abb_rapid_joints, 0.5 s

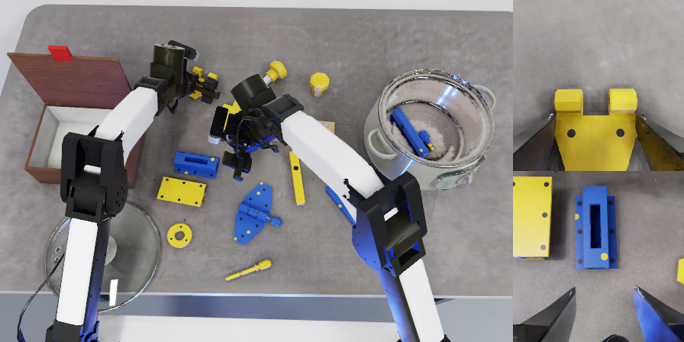R joints 37 132 115 -49 -19 -41, 406 58 77, 9 47 -88, 98 -18 1, 45. L joints -11 149 120 -15 9 10, 639 142 13, 64 -30 -71, -43 -90 0, 63. Camera 2 1 882, 41 0 -91, 1 -100 1
T_ROB_R: MoveAbsJ [37.0,131.7,114.8,-48.7,-18.6,-40.7], vmax, fine, tool0;
T_ROB_R: g_MoveTo 44.8;
T_ROB_L: MoveAbsJ [-11.5,148.6,120.3,-15.5,8.8,9.9], vmax, fine, tool0;
T_ROB_L: g_MoveTo 63.4;

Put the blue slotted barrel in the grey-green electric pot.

T_ROB_R: MoveAbsJ [38.2,133.6,114.8,-46.3,-19.2,-40.3], vmax, fine, tool0;
T_ROB_R: g_MoveTo 46.0;
T_ROB_L: MoveAbsJ [-11.5,148.7,120.2,-15.6,8.9,9.9], vmax, fine, tool0;
T_ROB_L: g_MoveTo 22.3;
